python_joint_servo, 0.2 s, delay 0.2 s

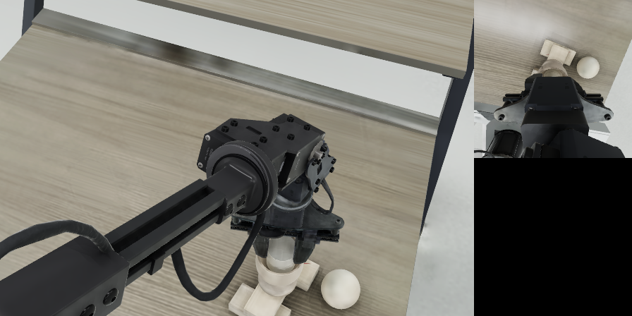R joints -15 -7 31 0 64 -28, 245 -61 101, 2 -1 -100, 25 -97 1, 28. Camera -20 -124 593, 56 23 -80, 38 -92 0
arm.servo_j([-0.256, -0.114, 0.542, -0.005, 1.113, -0.496])
arm.gripper.move(0.028)

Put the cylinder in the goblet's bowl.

arm.servo_j([-0.258, -0.103, 0.534, 0.003, 1.120, -0.499])
arm.gripper.move(0.000)
